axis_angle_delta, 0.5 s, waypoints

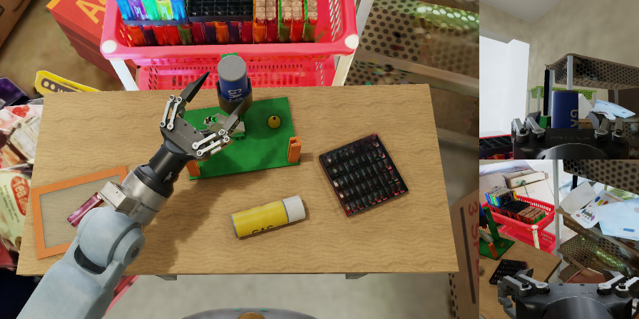R 302 -566 876, 71 42 -57, 50 -87 -2, 104. L 484 20 732, 74 -62 26, -65 -76 1, 75. Camera 136 -29 1364, 34 4 -94, -1 -100 -4

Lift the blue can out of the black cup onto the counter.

left position: 2.2 -1.8 0.7; rotation: 0.48 0.46 0.75 0.3; gripper: 7.5
